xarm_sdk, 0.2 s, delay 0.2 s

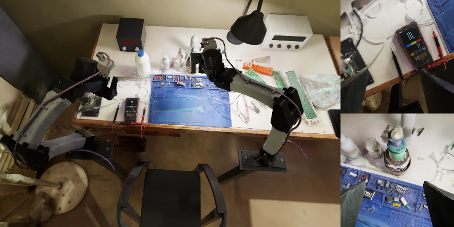R 419 -96 201, 89 24 -38, 26 -96 2, 87. L 224 325 212, 61 -28 -74, -42 -91 0, 75. Camera -238 25 984, 42 2 -91, 6 -100 1
right.set_servo_cartesian([419.1, -95.8, 200.9, 177.5, -67.8, 17.6])
right.set_gripper_position(847)
left.set_servo_cartesian([223.8, 324.5, 211.8, -179.9, -42.1, -25.1])
left.set_gripper_position(733)

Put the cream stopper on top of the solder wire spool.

right.set_servo_cartesian([395.7, -103.7, 206.0, 179.4, -69.7, 14.7])
right.set_gripper_position(848)
left.set_servo_cartesian([223.8, 324.3, 212.0, -179.9, -42.1, -25.2])
left.set_gripper_position(731)
